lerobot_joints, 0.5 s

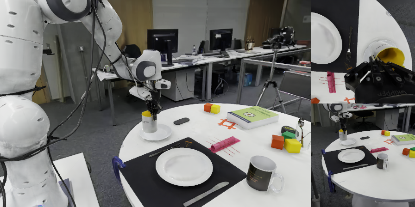R joints 22 17 2 -124 0 141 14, 519 227 142, 0 1 -100, -15 99 1, 4. Camera 126 -581 577, 42 83 -37, 89 -46 -4
{"j1.pos": 22.0, "j2.pos": 17.1, "j3.pos": 1.6, "j4.pos": -123.5, "j5.pos": 0.3, "j6.pos": 140.7, "j7.pos": 13.8, "grip.pos": 5}

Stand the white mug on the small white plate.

{"j1.pos": 23.8, "j2.pos": 29.0, "j3.pos": 1.2, "j4.pos": -109.8, "j5.pos": -1.5, "j6.pos": 138.6, "j7.pos": 15.1, "grip.pos": 0}
